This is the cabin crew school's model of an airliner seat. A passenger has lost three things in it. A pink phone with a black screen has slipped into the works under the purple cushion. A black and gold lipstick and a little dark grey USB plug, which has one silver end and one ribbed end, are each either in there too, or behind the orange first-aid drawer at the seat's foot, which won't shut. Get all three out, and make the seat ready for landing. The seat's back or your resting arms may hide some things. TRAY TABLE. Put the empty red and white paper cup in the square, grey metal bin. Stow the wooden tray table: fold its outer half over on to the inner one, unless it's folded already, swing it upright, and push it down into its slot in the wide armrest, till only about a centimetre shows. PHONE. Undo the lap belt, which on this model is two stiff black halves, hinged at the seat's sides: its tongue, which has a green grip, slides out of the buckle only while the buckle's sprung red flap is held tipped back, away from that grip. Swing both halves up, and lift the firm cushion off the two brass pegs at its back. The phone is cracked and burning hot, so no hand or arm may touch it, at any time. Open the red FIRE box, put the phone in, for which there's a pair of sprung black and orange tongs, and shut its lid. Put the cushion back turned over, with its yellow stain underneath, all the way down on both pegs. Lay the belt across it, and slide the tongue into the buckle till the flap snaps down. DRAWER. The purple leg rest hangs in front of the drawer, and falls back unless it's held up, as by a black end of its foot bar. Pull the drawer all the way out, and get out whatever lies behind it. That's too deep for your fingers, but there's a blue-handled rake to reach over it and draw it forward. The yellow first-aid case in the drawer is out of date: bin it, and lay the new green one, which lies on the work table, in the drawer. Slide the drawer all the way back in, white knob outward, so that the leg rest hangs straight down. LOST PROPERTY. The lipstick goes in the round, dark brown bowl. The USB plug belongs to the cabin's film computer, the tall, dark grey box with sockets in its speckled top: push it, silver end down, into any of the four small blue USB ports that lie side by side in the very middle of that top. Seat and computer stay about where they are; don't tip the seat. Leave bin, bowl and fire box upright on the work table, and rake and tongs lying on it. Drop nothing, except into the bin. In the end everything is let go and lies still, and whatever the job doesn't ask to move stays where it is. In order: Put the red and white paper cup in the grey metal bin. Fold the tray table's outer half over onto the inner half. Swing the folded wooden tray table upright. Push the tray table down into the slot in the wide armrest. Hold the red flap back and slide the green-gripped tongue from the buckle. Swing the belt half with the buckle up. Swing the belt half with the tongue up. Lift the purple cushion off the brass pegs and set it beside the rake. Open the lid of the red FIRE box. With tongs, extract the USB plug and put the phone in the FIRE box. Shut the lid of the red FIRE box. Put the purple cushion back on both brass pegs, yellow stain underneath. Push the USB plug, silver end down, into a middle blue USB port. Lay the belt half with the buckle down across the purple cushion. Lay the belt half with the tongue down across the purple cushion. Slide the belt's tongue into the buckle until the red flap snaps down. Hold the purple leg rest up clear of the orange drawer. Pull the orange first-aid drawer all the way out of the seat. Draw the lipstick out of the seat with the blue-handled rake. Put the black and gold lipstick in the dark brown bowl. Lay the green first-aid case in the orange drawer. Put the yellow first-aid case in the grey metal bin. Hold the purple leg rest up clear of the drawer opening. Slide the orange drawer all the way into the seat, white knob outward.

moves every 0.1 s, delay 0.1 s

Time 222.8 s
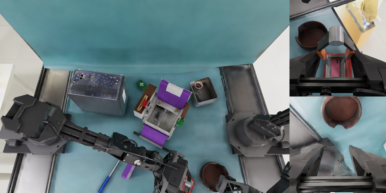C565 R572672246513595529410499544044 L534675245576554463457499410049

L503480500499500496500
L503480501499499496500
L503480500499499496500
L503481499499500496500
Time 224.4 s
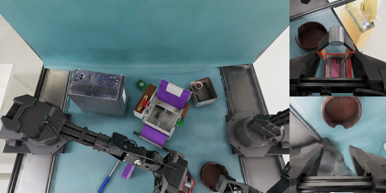C565 R572672246513595529410499544044 L534675245576553463456500410049

L503481500499499496500
L503481501499499496500
L503482501498499497500
L503479500498499496492
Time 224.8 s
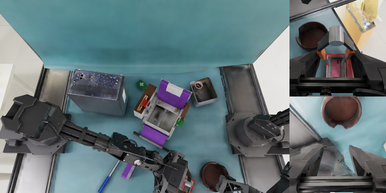C565 R572672246513595529410499544044 L534675245576553463456500410049

L503477500498500496492
L503472500498500496478
L503466500499499496481
L502462502498499496472
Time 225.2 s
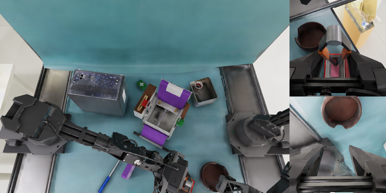C565 R572672246513595529410499544044 L534673245576554463457499410037

L500460505498499495472
L493459516494495496463
L487457528490491496463
L481459550485481493463
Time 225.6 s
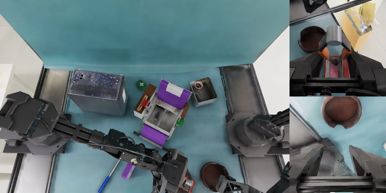C565 R572672246513595529410499544044 L531664248578551462459495409037

L480460566482472488490
L484457574485465483490
L487453573489461481490
L486448569495460481490
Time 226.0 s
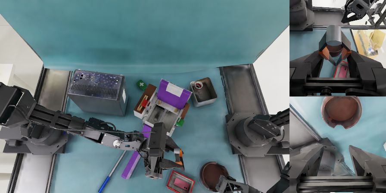C565 R572672246513595529410499544044 L527651271594532488493481402037

L482447566497459484490
L474451561497458488490
L469455557497457492490
L467471551498456499490
